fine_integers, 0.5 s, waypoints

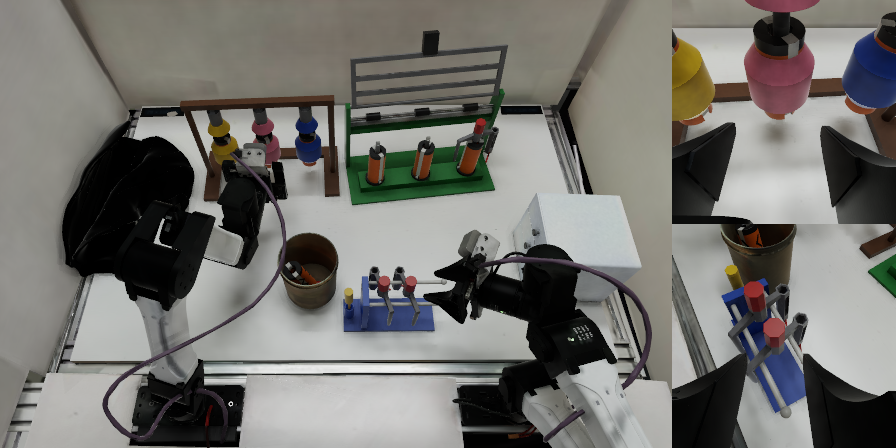R 165 -145 192, 45 85 -28, 88 -47 1, 46. L 487 193 105, 99 -7 -8, -7 -100 1, 73. Camera -178 14 954, 52 1 -85, 0 -100 -2
16538,-14528,19247,-18040,-11006,-13702,4552,48722,19339,10538,22731,-642,20917,7325

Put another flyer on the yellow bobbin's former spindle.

16595,-14142,18815,-17898,-11105,-13527,4556,48724,19344,10535,22734,-654,20925,7340
